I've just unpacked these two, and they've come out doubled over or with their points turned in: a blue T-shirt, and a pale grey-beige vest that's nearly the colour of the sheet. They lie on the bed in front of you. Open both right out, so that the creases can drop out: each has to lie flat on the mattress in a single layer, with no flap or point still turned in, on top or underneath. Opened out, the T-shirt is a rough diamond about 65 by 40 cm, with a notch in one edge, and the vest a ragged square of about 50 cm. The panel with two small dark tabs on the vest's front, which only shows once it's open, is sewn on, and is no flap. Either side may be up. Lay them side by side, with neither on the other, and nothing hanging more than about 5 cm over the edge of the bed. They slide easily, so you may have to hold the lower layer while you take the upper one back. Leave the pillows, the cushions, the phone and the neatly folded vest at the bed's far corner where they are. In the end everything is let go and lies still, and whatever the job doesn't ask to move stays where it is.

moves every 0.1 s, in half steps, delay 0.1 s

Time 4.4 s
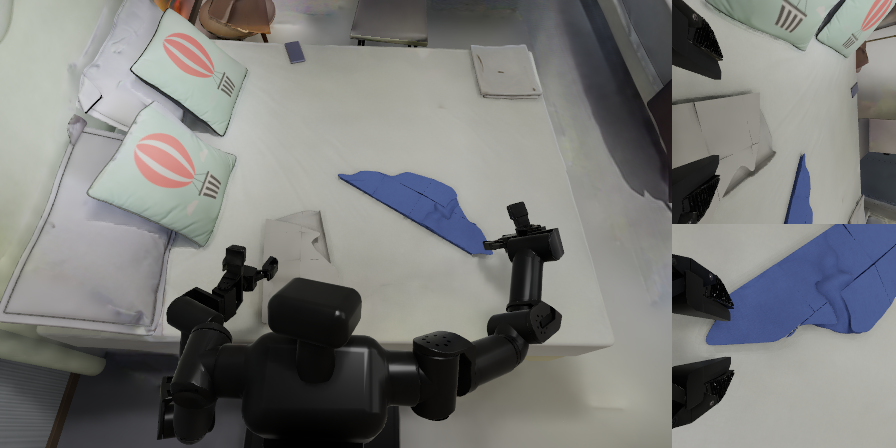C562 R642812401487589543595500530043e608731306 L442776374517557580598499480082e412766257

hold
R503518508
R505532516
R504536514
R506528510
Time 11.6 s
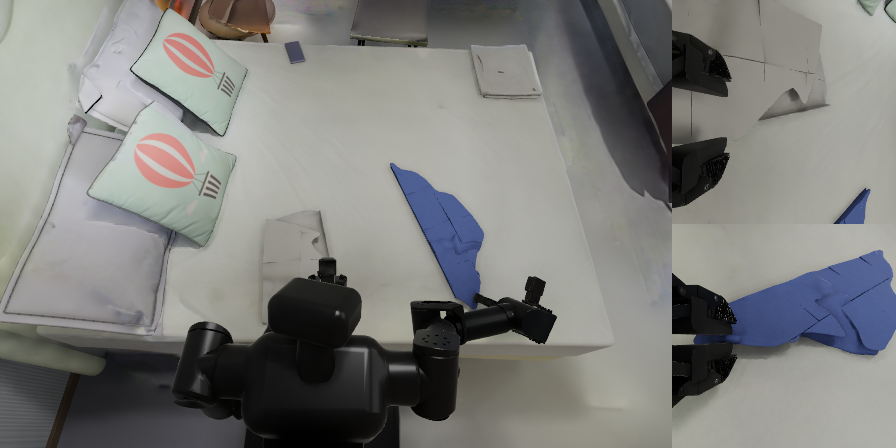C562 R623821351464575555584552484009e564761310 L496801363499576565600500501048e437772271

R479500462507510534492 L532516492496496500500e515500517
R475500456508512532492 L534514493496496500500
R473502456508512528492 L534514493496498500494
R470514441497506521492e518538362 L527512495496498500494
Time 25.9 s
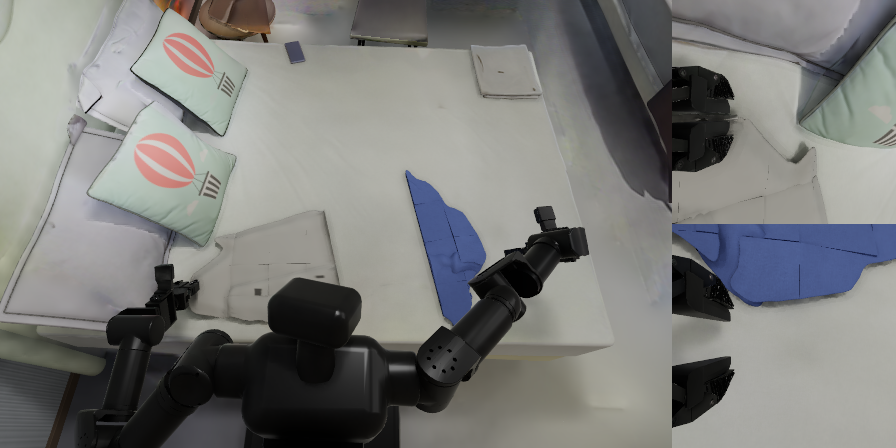C562 R656809390486593533598510514042e601725321 L377814361496577563600501505009e384740243

R492518498505490485500e572328486
R478516502505488485500e576286498
R457518506505486490500e578242520
R451504516511490495500e584200537
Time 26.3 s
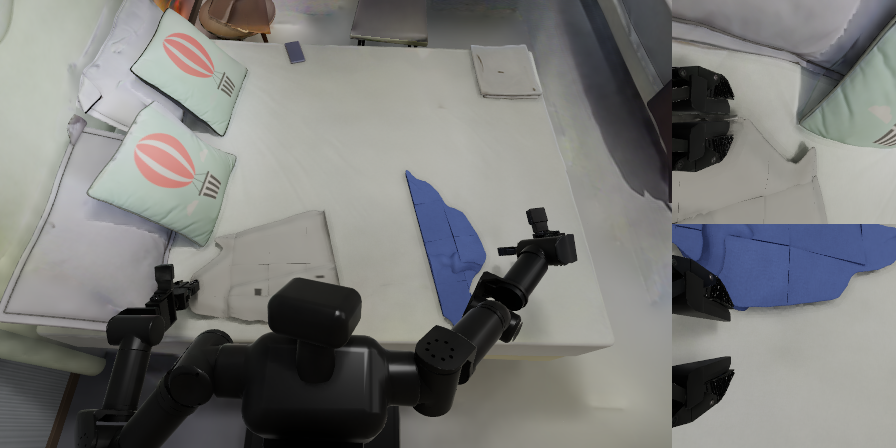C562 R652811393489591540598504518042e600738311 L377814361496577563600501505009e384740243

R452496518512492497500e593166548
R451494519512494497500e599140561
R457494515511496498500e605118571
R466494509506496499500e610102583
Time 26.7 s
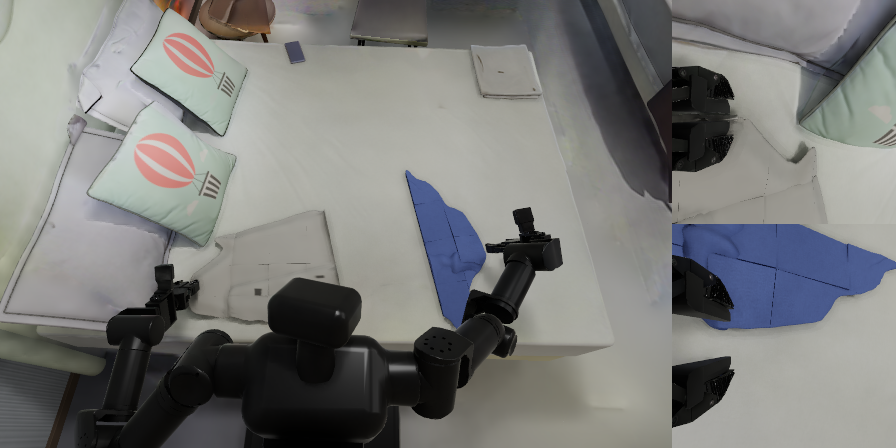C562 R642810398488587548597501523042e599745303 L377814361496577563600501505009e384740243

R479496504e613092592
R489498502e616086600
Re617084602
Re617082602
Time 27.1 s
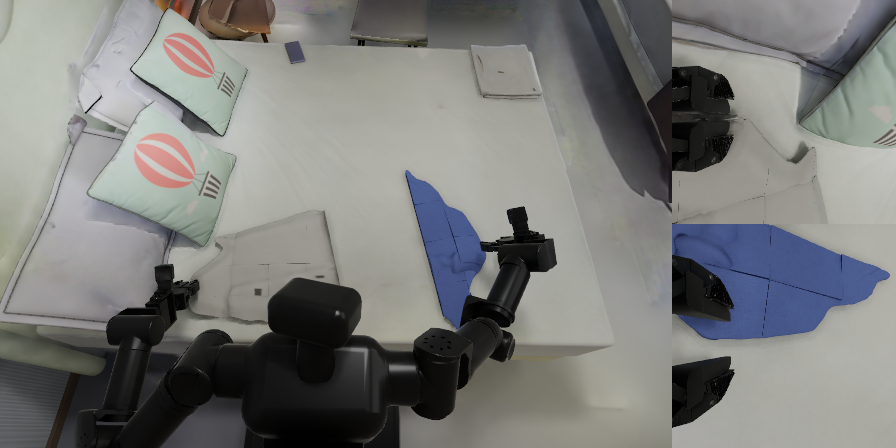C562 R638809399488586549597500524042e598747302 L377814361496577563600501505009e384740243

Re617082602
Re617082602
Re617082602
Re617082602
Re617082602
R499510506490500504500
R497516511482498504500
R492512521482498509500
R496502517491500505500
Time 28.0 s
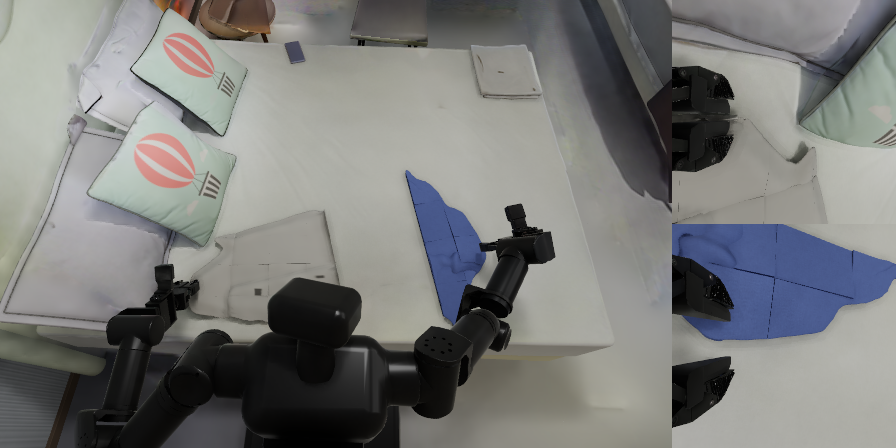C562 R639812399487590542597502525042e597745307 L377814361496577563600501505009e384740243

R496502512491500505500
R498508508488500503500e485458556
R493506516487500506500
R488506519489500509500
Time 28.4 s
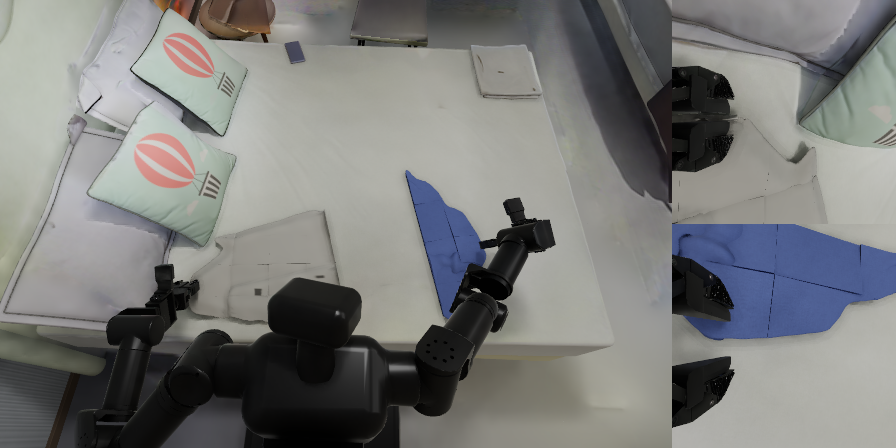C562 R639814401485593533597507525042e594736319 L377814361496577563600501505009e384740243

R490504511490500504500
R489500502
R496500500e504476510
Re503484505
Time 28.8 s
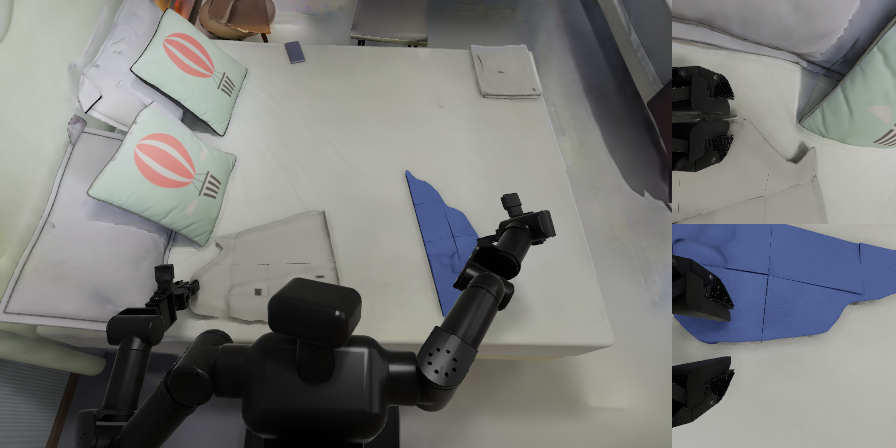C562 R638815402484595527596509525042e594723328 L377814361496577563600501505009e384740243

R489494512504502507500
R495498503
hold
hold
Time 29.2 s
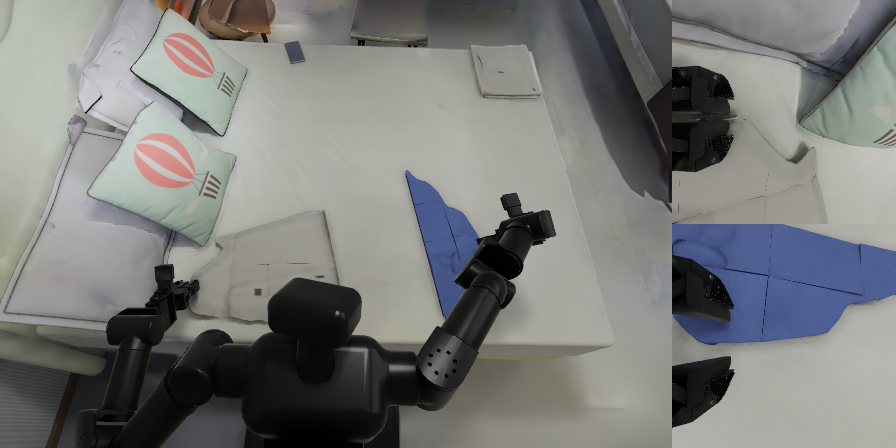C562 R637815403483594528596510524042e594722329 L377814361496577563600501505009e384740243

hold
hold
hold
R500502504512502509500
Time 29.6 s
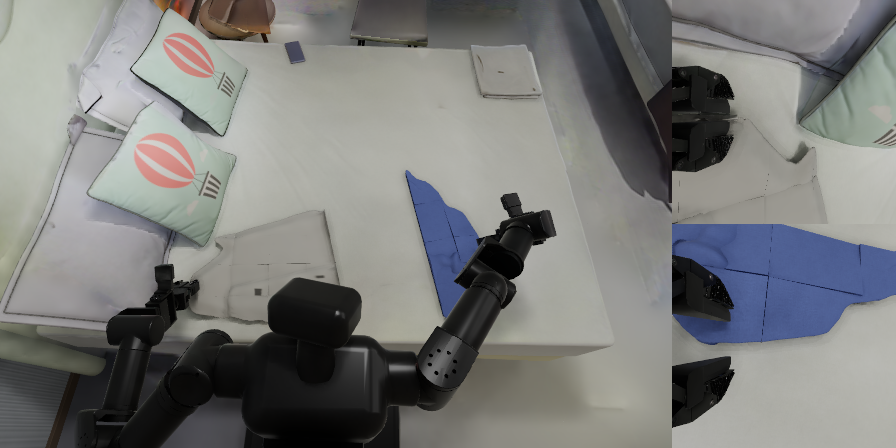C562 R637815403483594528596510525042e595722328 L377814361496577563600501505009e384740243

R500504507525504517500
R503512498530508522500
R501512497530508522500e546476464
R502508496518504510500e538460481
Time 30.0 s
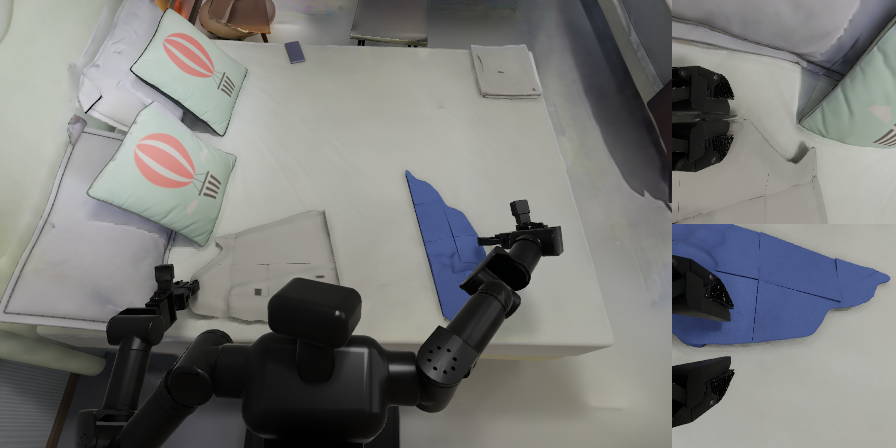C562 R638815404473586544595518524042e598724324 L377814361496577563600501505009e384740243

R483496506508502509500e517470497
R485496509
hold
hold
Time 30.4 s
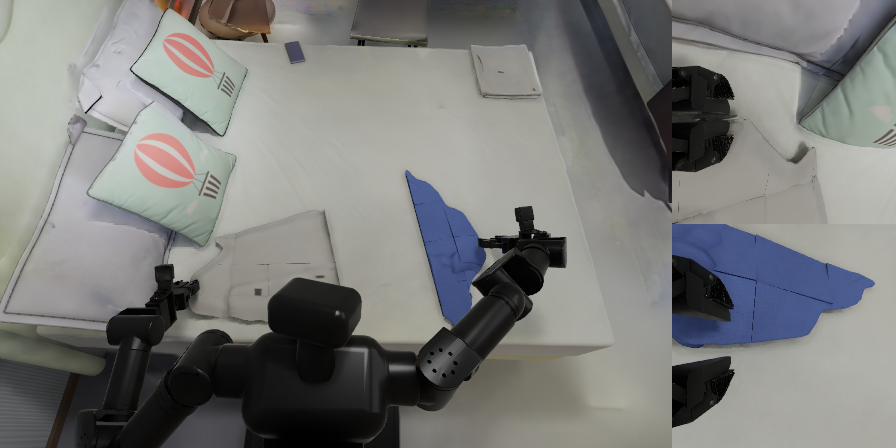C562 R637815404470582549595520524042e602720322 L377814361496577563600501505009e384740243

R499504498
hold
hold
hold
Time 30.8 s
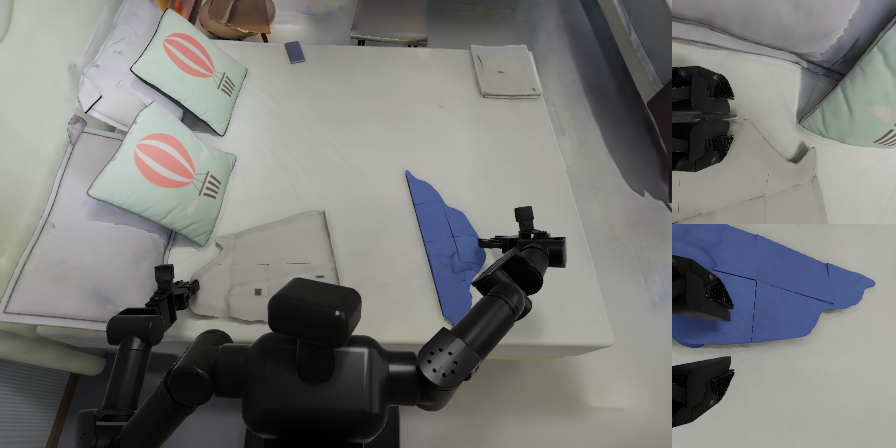C562 R637815404470582549595520524042e602719322 L377814361496577563600501505009e384740243

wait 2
R500508500502500487500 L500500500500500500521
R500518500501500476500 L500500500500500500521
R482514502502498480500 L501472490500500500518
R483514503503498482500 L502444480500500500509
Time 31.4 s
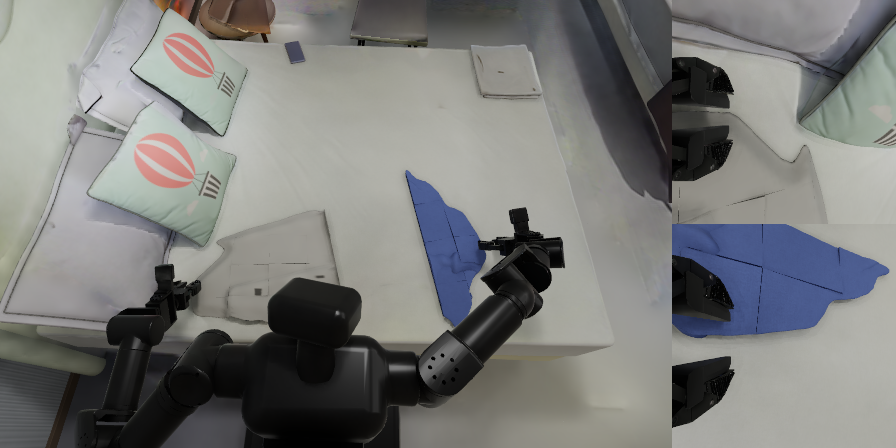C562 R639818404481585549597508524042e605712322 L377814361497577563600500505023e384740243

R493510500502500487500e516478488 L496442482
R493512497e510500486 L500444481
R493510507 L510440478
R495516503 L512438481
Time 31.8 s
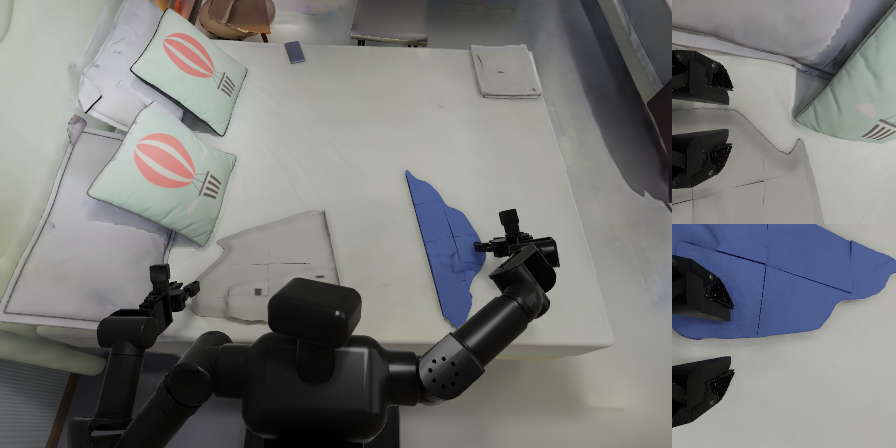C562 R637821404487586550597501524042e607708321 L379803357497578563600500505029e385737239

R498510501 L503462489
R498502504502500499460 L503470489
R498500504502500499460 L506470487
R497500502500498500466 L508468490
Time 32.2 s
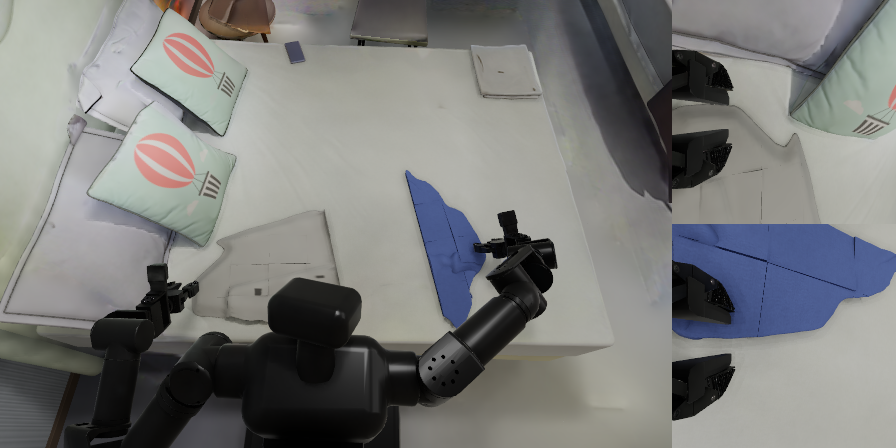C562 R638823404488586550597500524035e606710321 L381796354497578563600500505029e386736236

R498500501500498500485 L505472492
R498500501500500500492 L503478493
R500500500500500500492 L501482494
R500500500501500502492 L500486496
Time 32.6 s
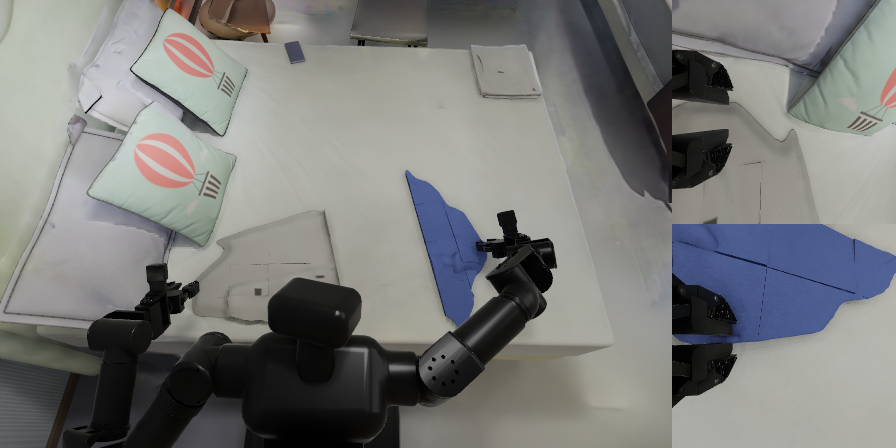C562 R637823404488586550597500524009e606710321 L383791352497577563600500504029e387736235

R498498501 L500486496
L501486494
L501484494
L499490498
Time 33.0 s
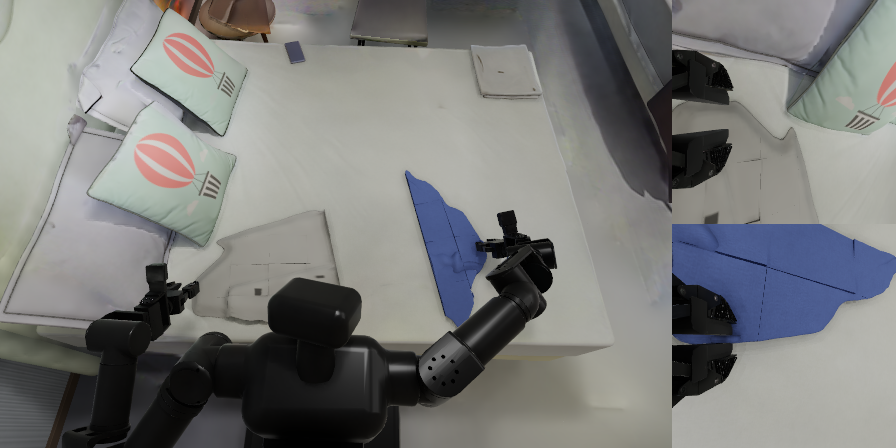C562 R637823404487586550597500525009e606711321 L384788351497577563600500505029e387735234

L496496500
L497498499
hold
L496498500
L496498500
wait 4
R497476499501500483492
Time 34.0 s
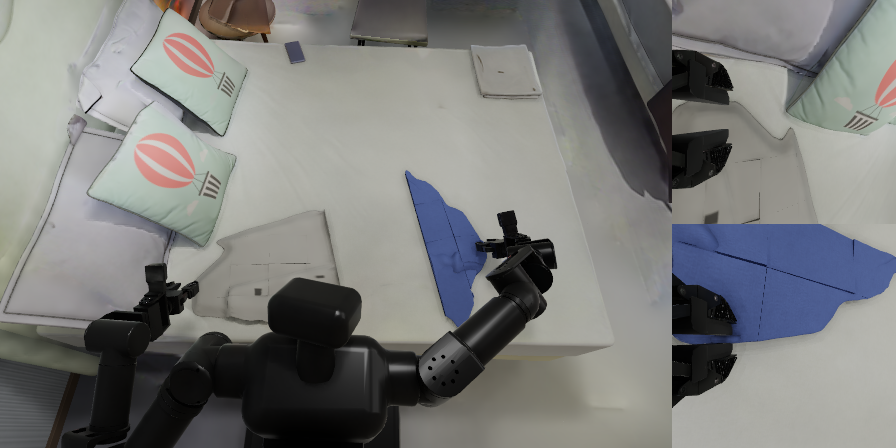C562 R637823404487586550597500524009e607709321 L384787351497577563600501505029e387735234

R494452499501500467492
R472432501501500464492
R461430498501500464492
R449422494501500467492e523432457
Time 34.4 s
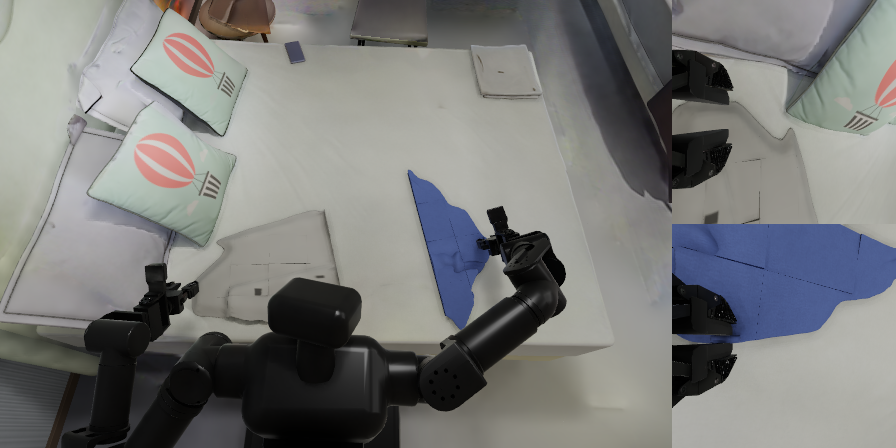C562 R637814404509586551595477523009e610695318 L384787351496577563600501505029e387735234

R443414491502502468492e522446456
R428402498503502479492
R418394501502500485492
R421400495500502488492
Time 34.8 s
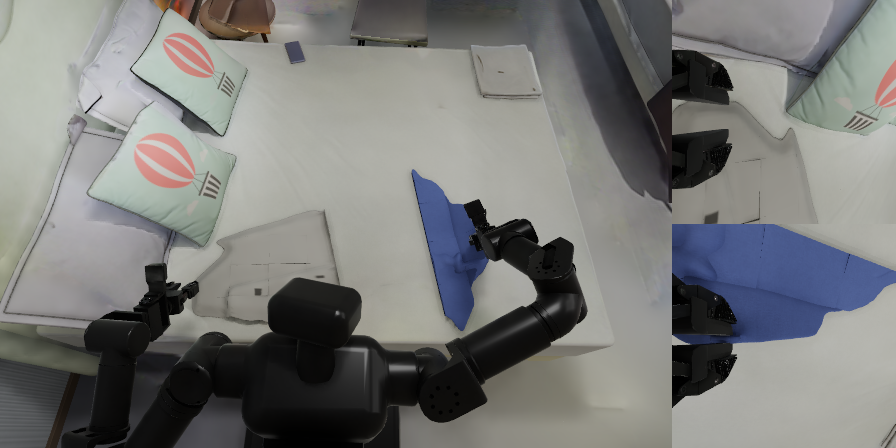C562 R626796402528582551588458520009e613682311 L384787351496577563600501505029e387735234

R417410491499500491492e500468481
R406420492500500493492e496476490
R396428492502500496492
R404450493
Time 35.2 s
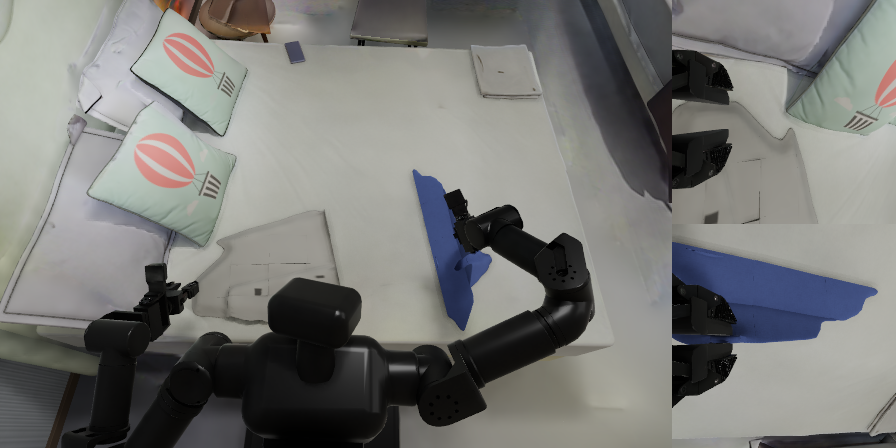C562 R610780399534580549586452518009e612675309 L384787351496577563600501505029e387735234

R420466496501500497492
R429476492
R450486496
R449496494
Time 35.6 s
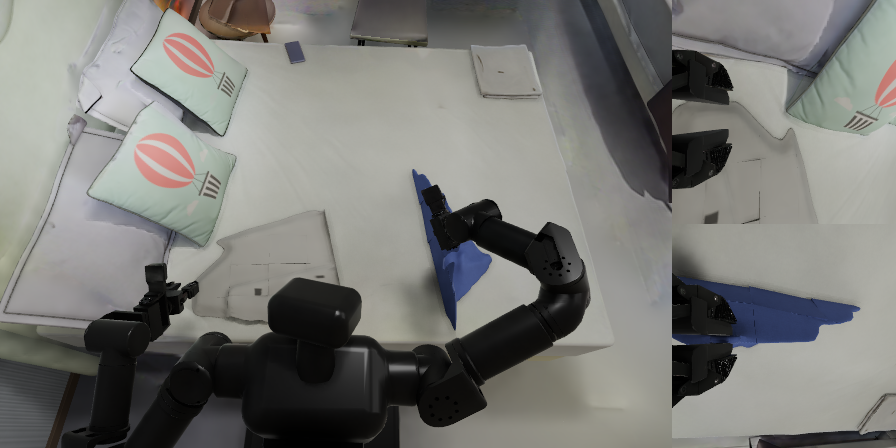C562 R595773397536580549586451517009e608670312 L384787351496577563600501505029e387735234

R438500491501502497492
R424500491
R445500494
R447508495501500497492
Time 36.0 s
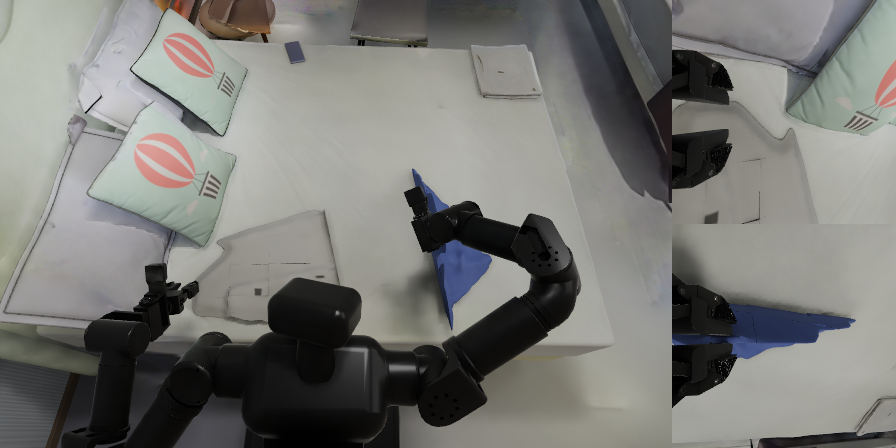C562 R584772396537579549585450516009e604669317 L384787351496577563600501505029e387735234

R439516493
R424522488500500496492
R450516491
R451524493
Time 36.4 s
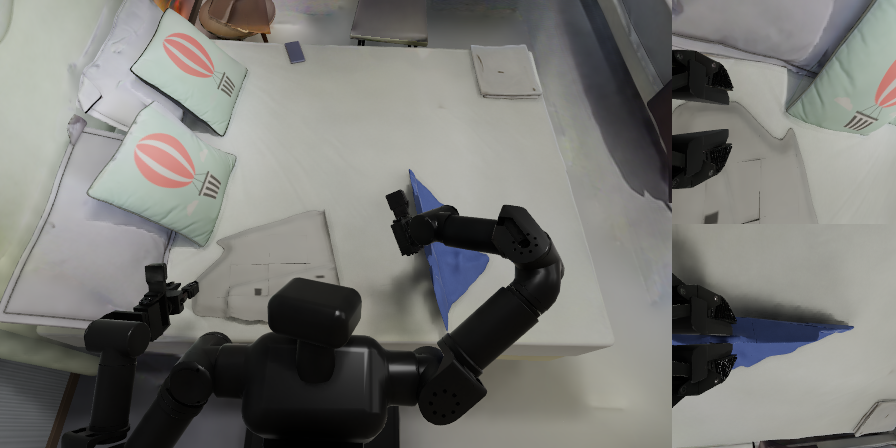C562 R571774394539578549584448515009e597669325 L384787351496577563600501505029e387735234

R446532493501500497492
R433540490
R453530492499500498492
R460536492501502497492e456518535
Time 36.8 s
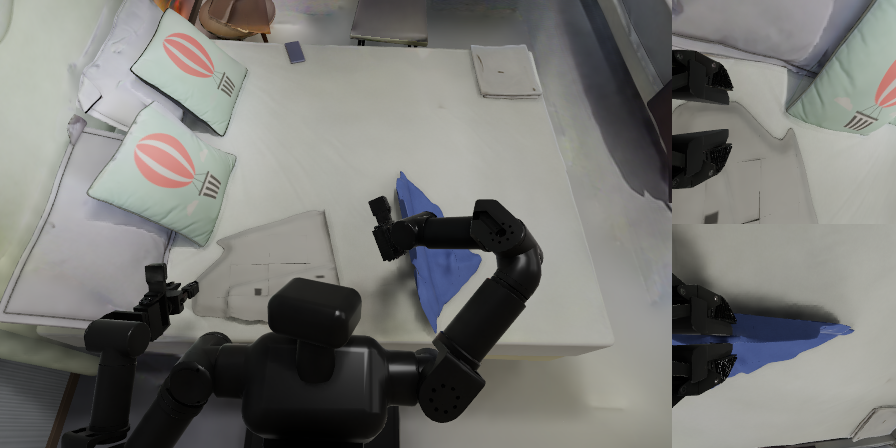C562 R560780393540577549584447515009e589673333 L384787351496577563600501505029e387735234

R456546494
R450558491500502496492
R467542492
R467544497502502496492
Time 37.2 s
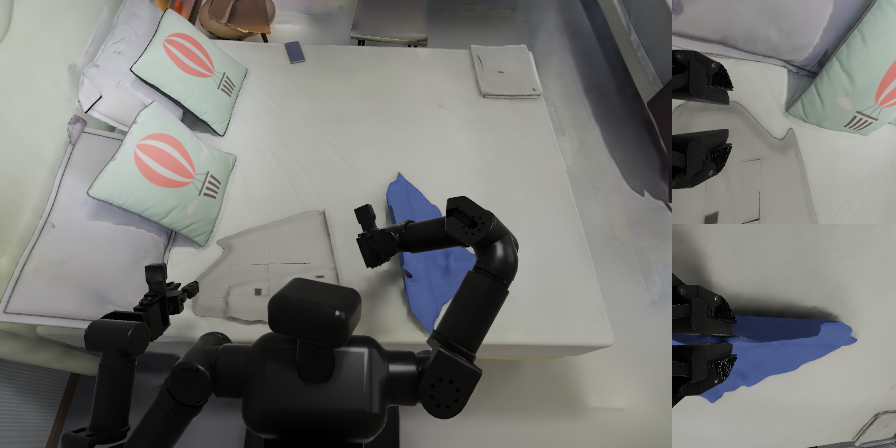C562 R551788391543576549583445513009e580678340 L384787351496577563600501505029e387735234

R466552498504502495492e439536531
R458566493501502494492e431544533
R476546496
R479548497503502493492
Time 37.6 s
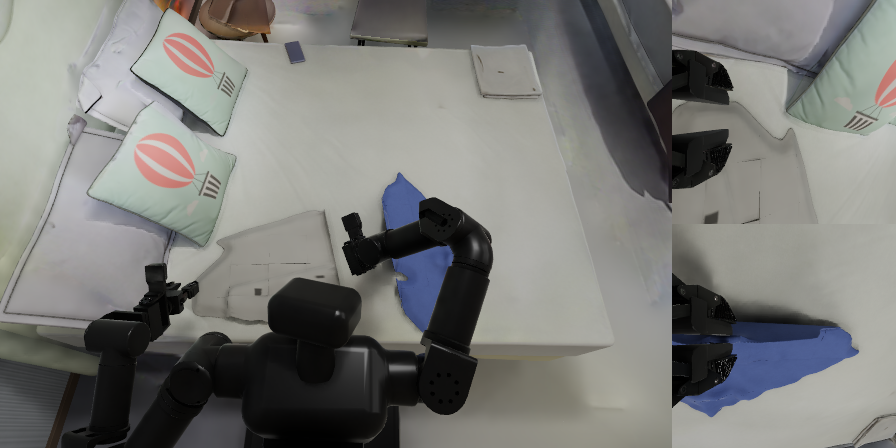C562 R544798390545574550581443511009e569685345 L384787351496577563600501505029e387735234

R472556496506504491492
R464566492504504491492
R475550494503502493492
R488544496503502493492
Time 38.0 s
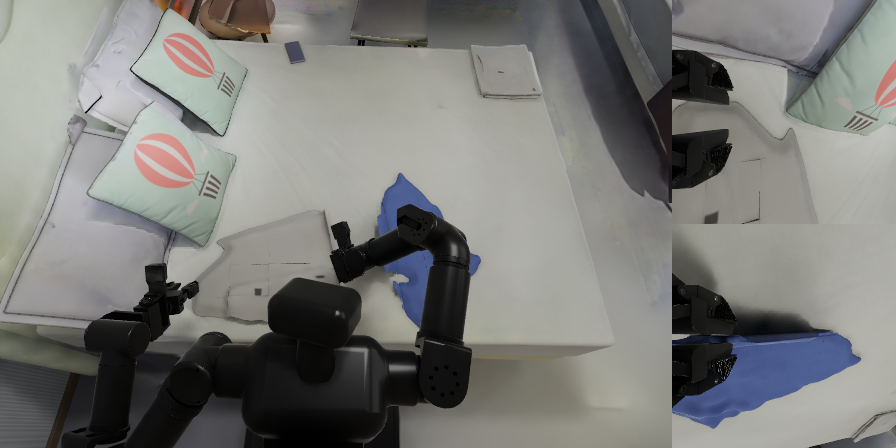C562 R539807390550570551579438507009e560695348 L384787351496577563600501505029e387735234

R494538499505502492492
R494536499503500493492
R494530499504500495492
R497524499e495538496
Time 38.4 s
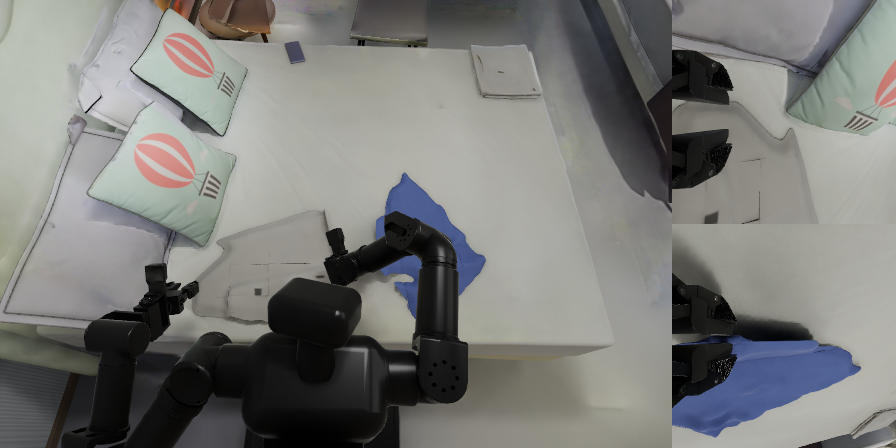C562 R536814389553566553576435505009e554703349 L384787351496577563600501505029e387735234

R498522497502502496492e501536494
R498520497
R497522495501500497492
R495520496
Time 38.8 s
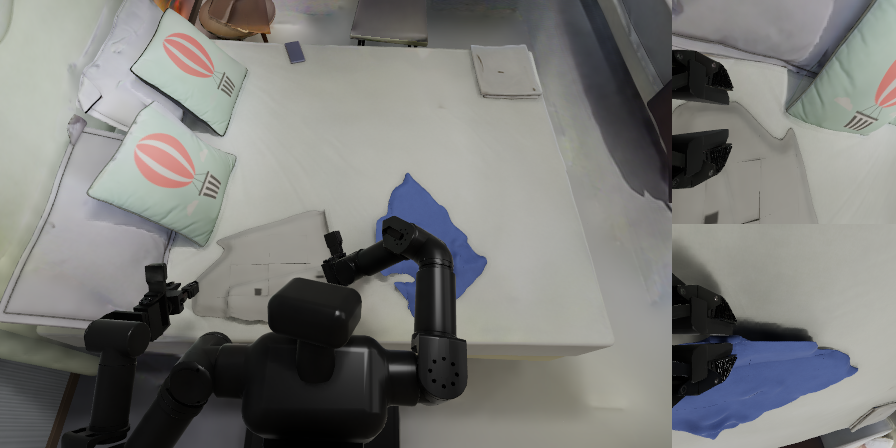C562 R536818390555564554574433502009e553709348 L384787351496577563600501505029e387735234

R497520495501500497492
R498512497
R501508497e505514497
Re508510497
